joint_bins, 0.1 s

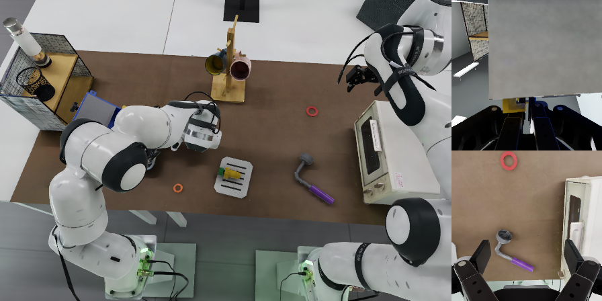R joints 0 -6 -3 -103 2 98 2, 534 -420 319, 2 4 -100, -9 -100 -4, 87. L joints -21 26 -17 -124 78 66 28, 492 389 155, 19 97 14, -98 19 -1, 6. Camera -40 12 1045, 41 1 -91, 6 -100 1

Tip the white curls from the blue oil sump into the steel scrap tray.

128 128 128 128 128 128 128 253 129 130 128 133 126 129 132 0
